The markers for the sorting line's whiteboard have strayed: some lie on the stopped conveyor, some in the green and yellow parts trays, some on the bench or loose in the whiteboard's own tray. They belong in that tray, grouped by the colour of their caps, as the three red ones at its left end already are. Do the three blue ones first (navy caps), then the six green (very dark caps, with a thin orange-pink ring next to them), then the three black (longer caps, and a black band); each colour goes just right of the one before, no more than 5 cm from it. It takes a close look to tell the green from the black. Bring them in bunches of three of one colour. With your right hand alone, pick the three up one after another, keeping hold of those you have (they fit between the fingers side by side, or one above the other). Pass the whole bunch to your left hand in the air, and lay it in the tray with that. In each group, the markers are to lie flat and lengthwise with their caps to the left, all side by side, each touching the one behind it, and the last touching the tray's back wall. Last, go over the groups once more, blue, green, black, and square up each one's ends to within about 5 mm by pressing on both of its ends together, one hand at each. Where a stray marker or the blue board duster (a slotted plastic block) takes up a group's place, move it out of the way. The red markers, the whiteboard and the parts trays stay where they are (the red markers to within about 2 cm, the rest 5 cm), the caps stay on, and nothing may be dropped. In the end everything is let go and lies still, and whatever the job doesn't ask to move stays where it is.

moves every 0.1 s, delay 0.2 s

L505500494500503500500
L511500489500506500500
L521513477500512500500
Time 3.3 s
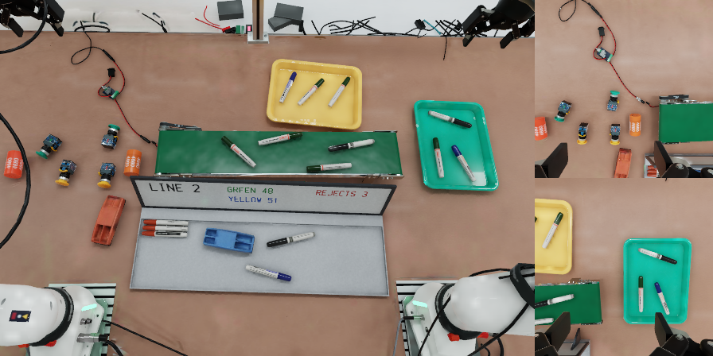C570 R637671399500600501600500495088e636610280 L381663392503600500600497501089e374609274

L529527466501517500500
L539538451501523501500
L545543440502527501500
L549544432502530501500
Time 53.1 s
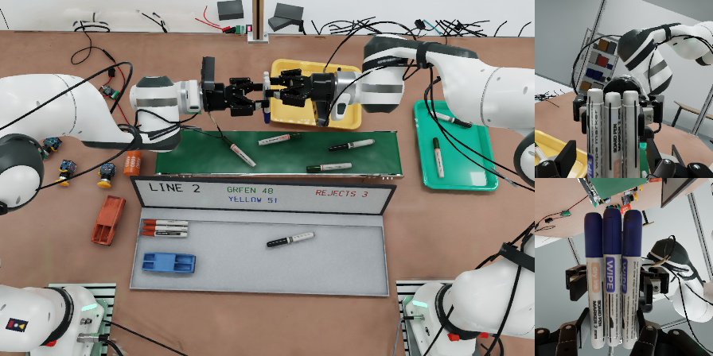C570 R505700388400501499501465406050e633632312 L511707385600503508508466406067e392631302

R498498498 L497499500500500500460
R498498498 L497499500500500500460
R498498498 L497499500500500500460
R498498498 L497499500
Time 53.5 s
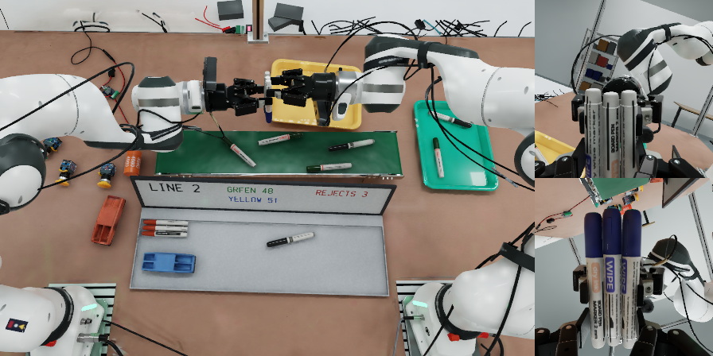C570 R506700389400501499501465406050e633632312 L512707385600502508508466406052e392631303

R498498498 L497499500
R498498498 L497499500
R498498498 L497499500
R498498498 L497499500
R498498498 L497499500
R498498498 L497499500
R498499498 L497500500
R498499498 L497500500
R498499498 L497500500
R498500498 L497500500
R498500498 L497500500
R498500498 L497500500
R498500498 L497500500
R498500498 L497501500
R498500498 L497501500
R498500499 L497501500
R498500499500500501520 L497501500
R498500499500500501520 L497501500
R498500499500500501520 L497501500
R499501500500501500514 L498501500
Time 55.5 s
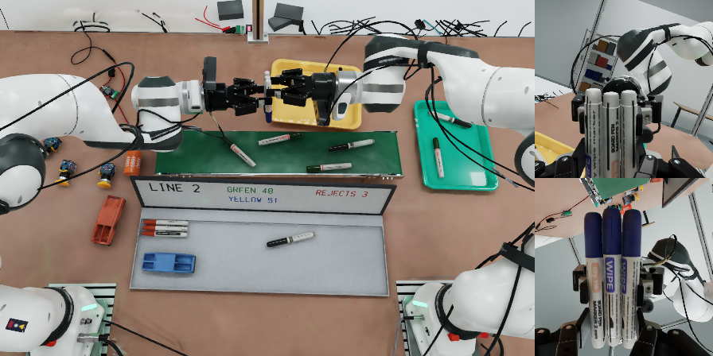C570 R506700388400500499501466406053e633632312 L512706385600502508508466406052e392631303

R503503505
R504504506
R504504506
R504504506
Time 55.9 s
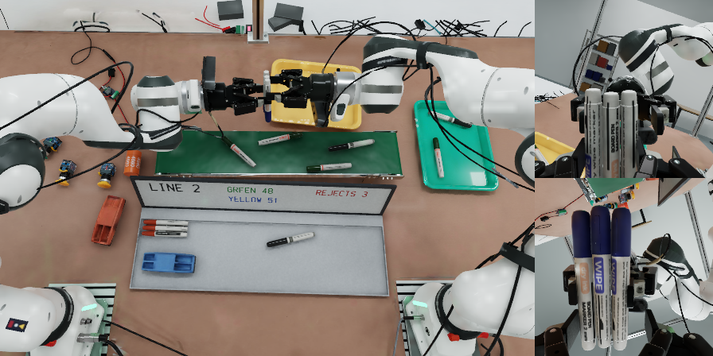C570 R505699387400499498502465406070e633632312 L511706386600502508508466406052e392631303

R504504506
R504504505
R503503504 L501500498
R502503503 L502499497
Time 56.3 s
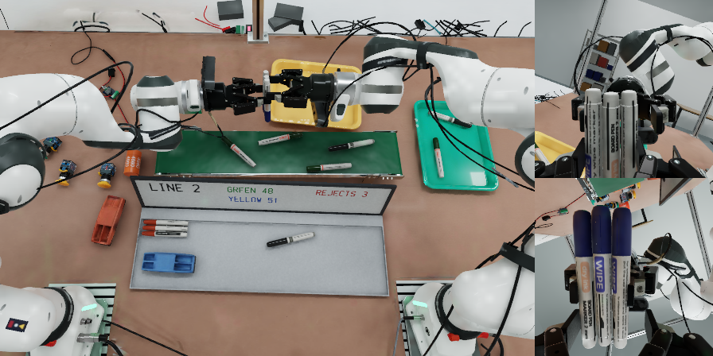C570 R505699387400499499502466406070e633632312 L511707386600502508508466406052e392631303

R513502502 L503498496
R525501502 L504498495
R536500501 L504498495
R543498498 L504498496
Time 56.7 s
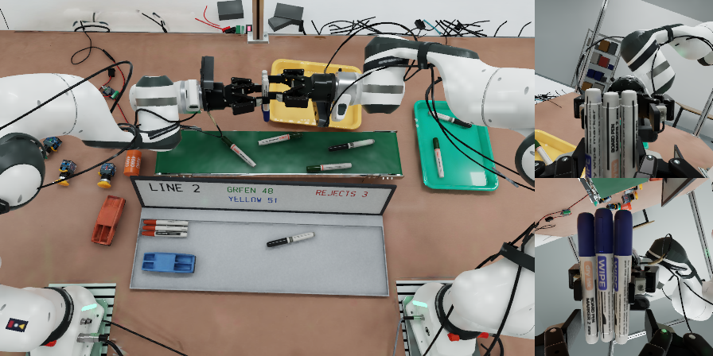C570 R506700388400500500500466406070e634632311 L510707387600502508509466406052e392631303

R535497492504498495500 L500498490501500504490
R525498487508497490500 L496499485501500507490
R517502479514495482500 L491502473503500514490
R515505475519493475500 L486504463504501519490
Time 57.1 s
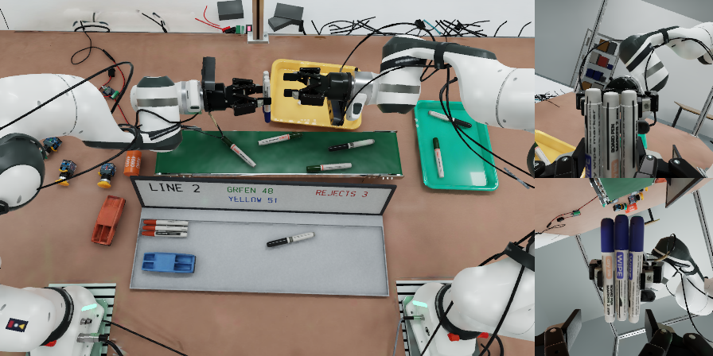C570 R518700391400501503497467406070e637629308 L511707385600503508509466406052e392630302

R520509471525491466500 L480505449506502525490
R526510469530489461500 L475505439506503530490
R530510468532486459500 L471504433506503532490
R532509467533484459500 L469503430506503533490
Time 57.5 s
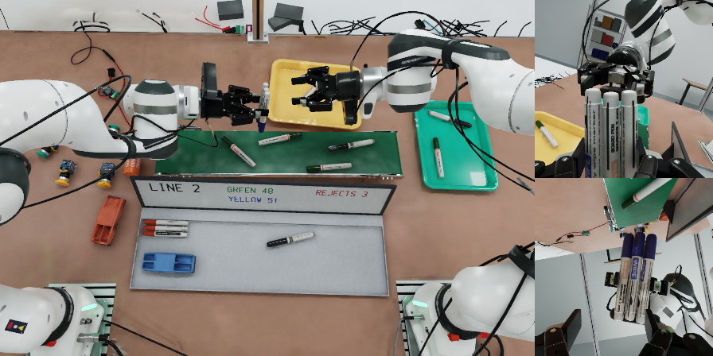C570 R523703386403523499497486401070e635621299 L508710376597521508514472405052e392622293

R533509467532481461500 L468503430506504533490
R533510468530478462500 L468504431506505533490
R534510470528475465500 L468505433506505533490
R534510472526474467500 L469505435505505532490
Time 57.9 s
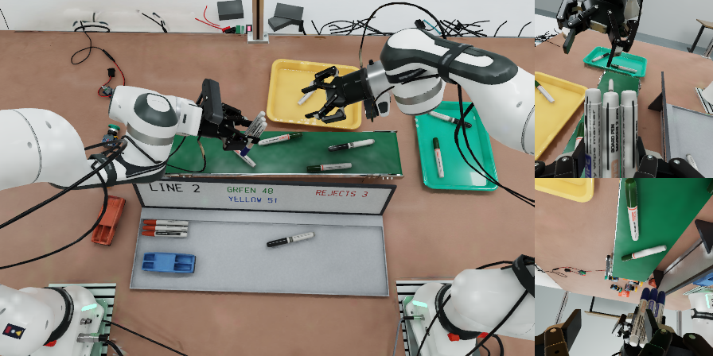C570 R532706377419559498515517403070e629612283 L501712356584553506517484403052e391611273

R533510474523472469500 L470506436505506532490
R533509474522470471500 L470507436505506532490
R533508474519468473500 L470510437504507531490
R533507473517466474500 L470513437503507531490
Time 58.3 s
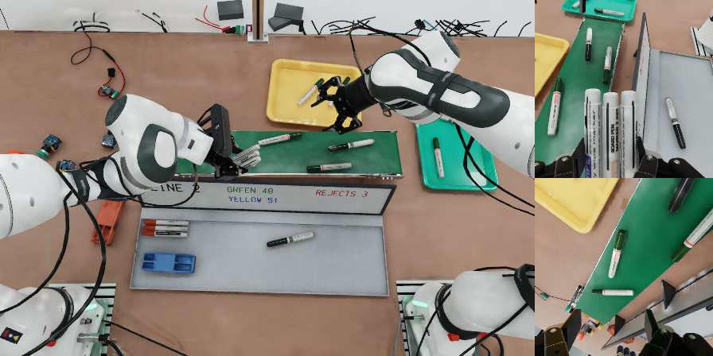C570 R542710369444583498547531417070e625608270 L493715336561579503514494401052e387606256

R533506472514465476500 L469525437502508531490
R532505472513464478500 L469534439502508532490
R532505472511464480500 L472541448501507529490
R532505472510463481500 L476544456500506525490
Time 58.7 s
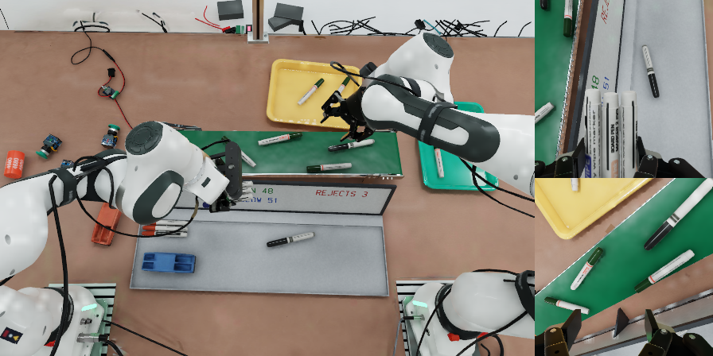C570 R552713361466594499578528444070e624606262 L485721315531595501505500400052e385605245

R533504472508463482500 L484545469500505519490
R533504472507463483500 L491547478499504515490
R533503472506463485500 L499549489497502509490
R534502473506462487500 L505551496496501504490
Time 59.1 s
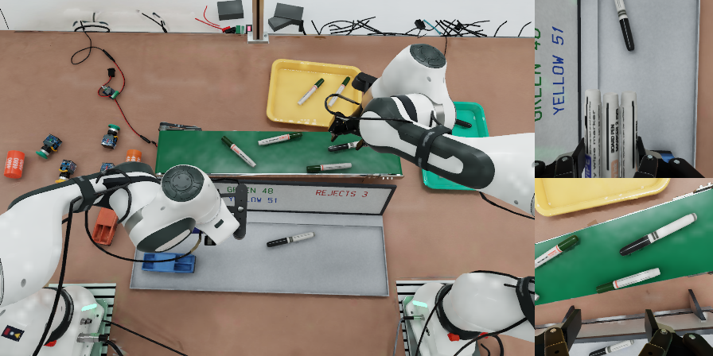C570 R561717353483598498596517478070e622606255 L476734300505600503498503400052e387605244

R534502473505462489500 L510552502496500500490
R535501473504462491500 L512553503497500498490
R531501476503466493500 L513538502497499498490
R528501479503469494500 L513523501497499498490
